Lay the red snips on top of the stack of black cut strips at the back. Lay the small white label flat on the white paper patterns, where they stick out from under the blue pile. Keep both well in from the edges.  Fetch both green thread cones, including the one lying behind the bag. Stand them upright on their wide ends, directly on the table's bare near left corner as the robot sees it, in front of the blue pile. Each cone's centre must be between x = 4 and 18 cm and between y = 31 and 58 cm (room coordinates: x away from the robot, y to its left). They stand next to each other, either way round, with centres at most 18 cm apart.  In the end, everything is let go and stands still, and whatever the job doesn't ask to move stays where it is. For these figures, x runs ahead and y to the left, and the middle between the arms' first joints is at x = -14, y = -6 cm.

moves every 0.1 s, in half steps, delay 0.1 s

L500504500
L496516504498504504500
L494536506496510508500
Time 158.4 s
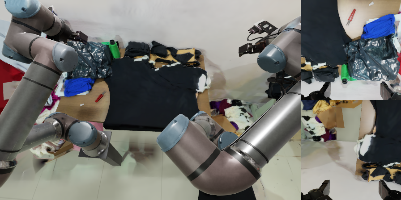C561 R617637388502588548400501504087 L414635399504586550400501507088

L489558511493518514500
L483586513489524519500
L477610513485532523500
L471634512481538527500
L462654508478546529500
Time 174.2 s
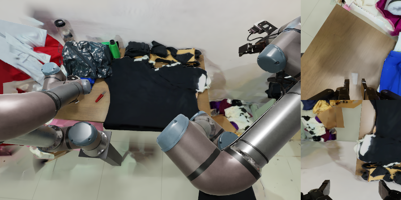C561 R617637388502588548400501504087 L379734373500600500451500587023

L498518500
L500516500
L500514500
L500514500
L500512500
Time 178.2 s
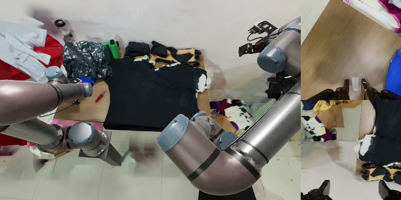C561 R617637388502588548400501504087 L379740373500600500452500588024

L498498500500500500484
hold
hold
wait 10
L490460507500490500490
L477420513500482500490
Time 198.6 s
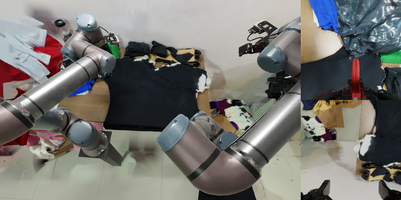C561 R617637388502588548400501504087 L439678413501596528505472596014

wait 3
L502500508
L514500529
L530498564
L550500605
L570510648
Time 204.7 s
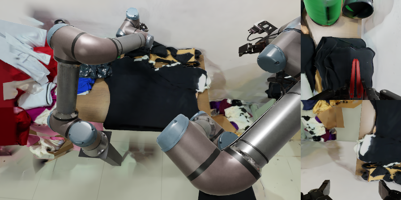C561 R617637388502588548400501504087 L475719491501596527505473596026

hold
hold
hold
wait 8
L481464487496500500533
L461430476492500500533
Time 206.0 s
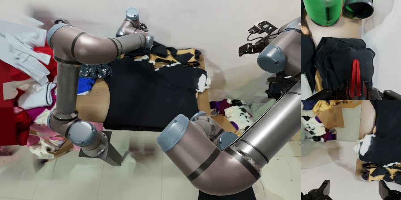C561 R617637388502588548400501504087 L475719491501596527505473596031

L424408466486500501533
L394394462480500499533
L372394461476500499520
L360396460474500499505
L351396458472500502500
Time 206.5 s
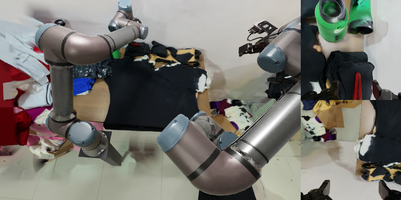C561 R617637388502588548400501504087 L463707487501598520505480598064

L386420468480500501500
L384420466478500501500
L382420467478500501500
L370412463476500501500
L396430472480500501500
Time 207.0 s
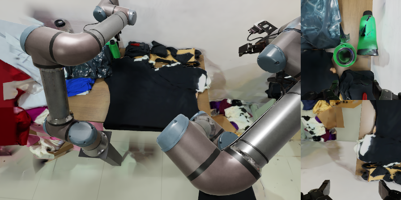C561 R617637388502588548400501504087 L444694482500600507505493600064

L427448478486500501500
L457468486492500500500
L480482493
L490490497
L496494498
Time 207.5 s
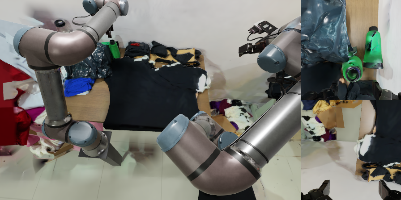C561 R617637388502588548400501504087 L433687478499600500505500600064

L498496500
hold
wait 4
L502514500
L500526500
L500538498
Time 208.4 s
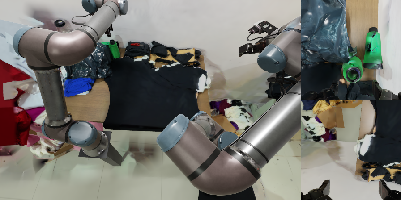C561 R617637388502588548400501504087 L432687478499600500505500600064

L500544496
L498548496
L498548496
L498544496
L498542498
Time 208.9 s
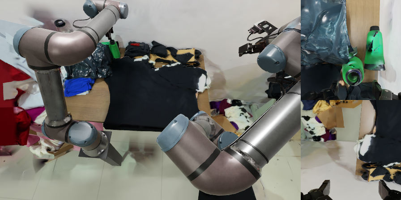C561 R617637388502588548400501504087 L432692478499600501505499600064

L498538498
L498536498
L498532498
L498530498
L498528498
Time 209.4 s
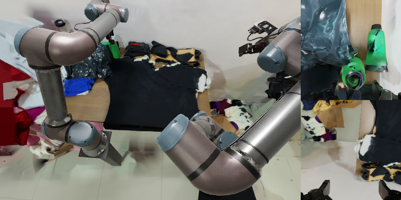C561 R617637388502588548400501504087 L432697478499600501505499600064

L498526498
L498524500
L498522500
L498520500
L498518498
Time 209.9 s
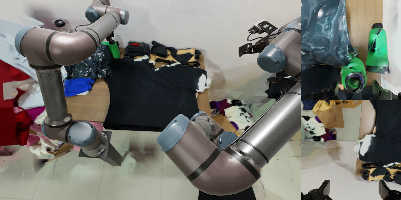C561 R617637388502588548400501504087 L432700478499600501505499600064

L498518498
L498516498
L498516498
L498514498
L498514498
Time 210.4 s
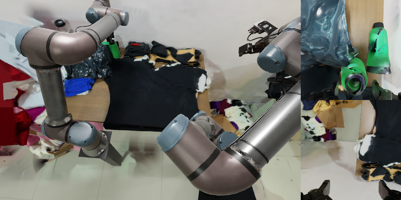C561 R617637388502588548400501504087 L432701478499600501505499600064

L498514498
L500514500
L500514500
L500514500
L498514498
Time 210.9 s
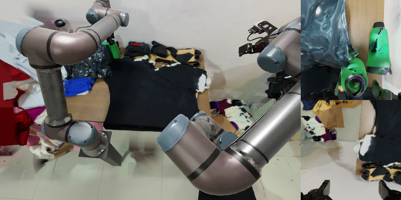C561 R617637388502588548400501504087 L432703478499600501505499600064

L498514498
L498512498
L498510498
L498510498
L498508498
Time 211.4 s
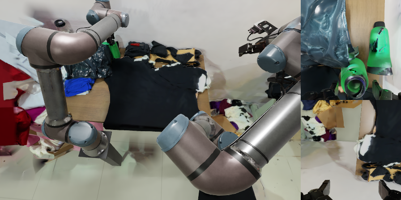C561 R617637388502588548400501504087 L432704478499600501505500600064

L500506500
L500504500
hold
hold
hold
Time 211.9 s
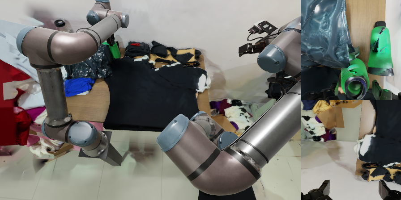C561 R617637388502588548400501504087 L432705478499600500505500600064

hold
hold
L500498500500500500460
L500498500500500500460
L500498500500500500460
hold
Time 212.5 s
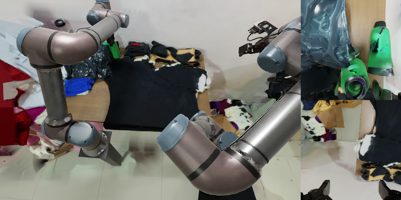C561 R617637388502588548400501504087 L432705478499600500505500600057

L500500500500500498460
L500500500500500498460
L500500500500500498460
L500500500500500500460
hold
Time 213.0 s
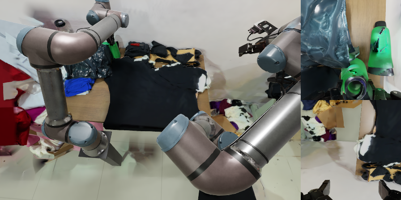C561 R617637388502588548400501504087 L432705478500600500505500600047

hold
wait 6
L500472500
L500444500
L500400500
L500360500
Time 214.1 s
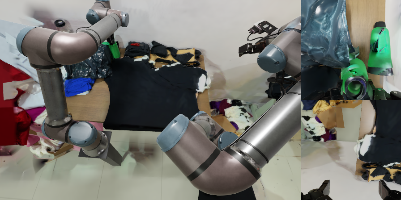C561 R617637388502588548400501504087 L432702478499600500505500600047

L505338484
L510328465
L524340429
L534356396
L529398408
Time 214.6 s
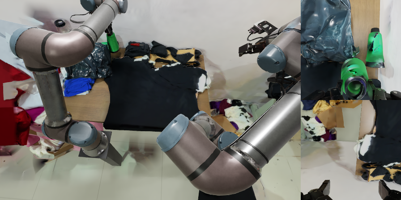C561 R617637388502588548400501504087 L433680474499600500505500600047

L534410392
L537414380
L545408365
L548402353
L538424384
